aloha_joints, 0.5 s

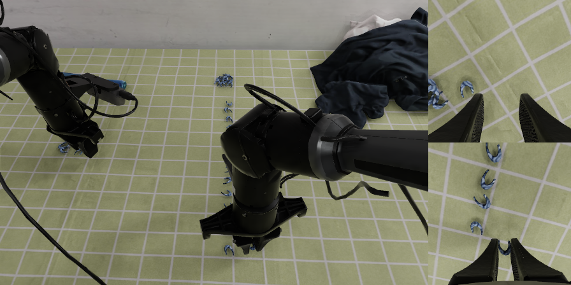R joints 46 113 -79 -2 61 32, 264 -34 31, -2 -1 -100, 24 -97 1, 12. L joints 1 125 -99 -9 64 35, 456 259 40, 8 -9 -99, -56 -83 3, 29. Camera 11 18 525, 68 0 -73, 0 -100 -1
[0.012, 2.180, -1.724, -0.161, 1.115, 0.613, 0.29, 0.801, 1.969, -1.375, -0.033, 1.060, 0.564, 0.12]

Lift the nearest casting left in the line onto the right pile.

[-0.196, 2.034, -1.527, -0.089, 1.055, 0.256, 0.29, 0.581, 1.892, -1.320, -0.030, 1.072, 0.340, 0.00]
